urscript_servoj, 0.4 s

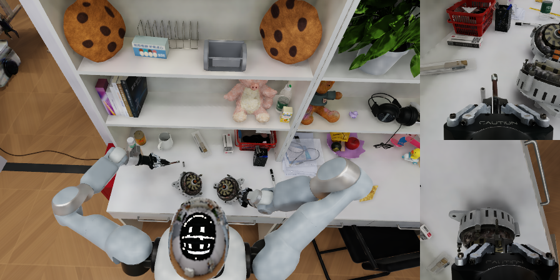R joints 70 53 -144 136 -100 6 -18, 359 -155 145, 41 30 -86, -89 34 -31, 13. L joints 1 -28 59 -71 -55 -6 55, 543 235 119, 24 -77 -59, -95 -30 0, 10. Camera -143 -26 1368, 57 2 -82, 5 -100 1
servoj([1.2162, 0.9259, -2.5152, 2.3727, -1.7459, 0.1114, -0.3151]) # right
rq_move(221) # right
servoj([0.0165, -0.4883, 1.0373, -1.2358, -0.9516, -0.0980, 0.9534]) # left
rq_move(229) # left

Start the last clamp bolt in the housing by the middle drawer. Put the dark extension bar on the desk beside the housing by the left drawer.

servoj([1.0260, 0.9021, -2.4536, 2.3888, -1.9002, -0.0084, -0.4820]) # right
rq_move(255) # right
servoj([0.1195, -0.5222, 1.0208, -1.1095, -0.9458, -0.2303, 0.9753]) # left
rq_move(255) # left
